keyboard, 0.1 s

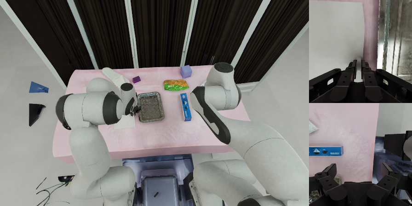R 260 789 445, 1 100 -1, 10 -1 -100, 85. L -160 1075 582, 0 100 1, 99 0 13, 9. Camera 1101, 0 85 53, 100 1 0

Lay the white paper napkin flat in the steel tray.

L> d4 r16 w9 x9
